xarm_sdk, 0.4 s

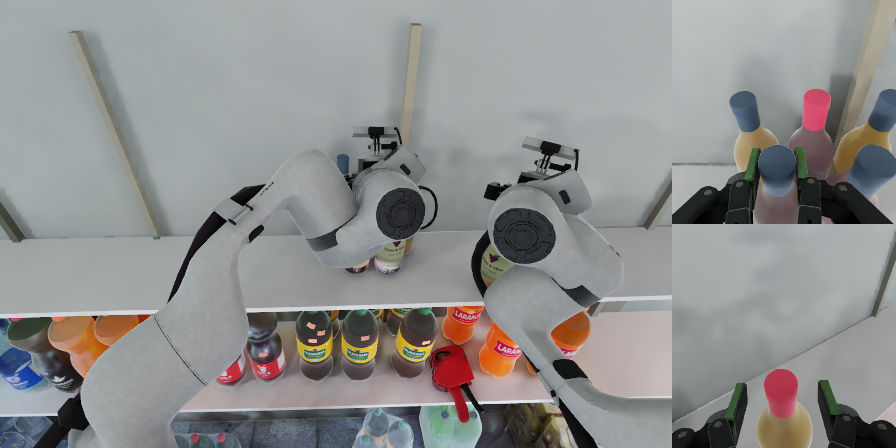R 569 -376 280, 79 -47 -39, -52 -86 -1, 60. L 651 -51 275, 91 6 -42, 6 -100 -2, 29. Camera -22 17 710, 77 -1 -64, -2 -100 -1
right.set_servo_cartesian([569.0, -375.8, 280.0, -178.5, -67.2, -32.6])
right.set_gripper_position(599)
left.set_servo_cartesian([651.5, -50.9, 275.2, -176.7, -65.3, 0.3])
left.set_gripper_position(285)

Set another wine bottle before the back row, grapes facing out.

right.set_servo_cartesian([580.3, -381.1, 268.7, -180.3, -65.1, -29.7])
right.set_gripper_position(593)
left.set_servo_cartesian([654.4, -52.5, 273.1, -179.2, -65.2, 3.0])
left.set_gripper_position(0)
